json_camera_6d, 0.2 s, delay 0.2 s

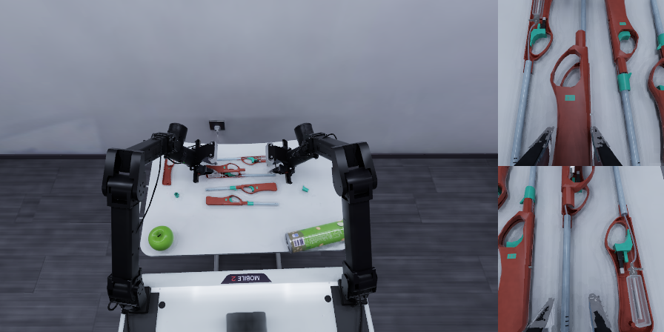R 81 9 1090, -70 35 62, -2 -88 48, 28. L -130 6 1083, 71 32 62, 4 87 -49, 29. Camera 996, -1 -50 -87
{"right": {"position": [0.081, 0.009, 1.090], "rotation": [-0.709, -0.325, -0.626, -0.017, -0.880, 0.475], "gripper": 0.028}, "left": {"position": [-0.130, 0.006, 1.083], "rotation": [0.699, -0.370, -0.612, 0.035, 0.872, -0.488], "gripper": 0.029}}

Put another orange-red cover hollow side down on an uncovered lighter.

{"right": {"position": [0.082, 0.014, 1.088], "rotation": [-0.711, -0.334, -0.619, -0.022, -0.869, 0.495], "gripper": 0.028}, "left": {"position": [-0.130, 0.008, 1.080], "rotation": [0.692, -0.375, -0.617, 0.026, 0.867, -0.498], "gripper": 0.016}}
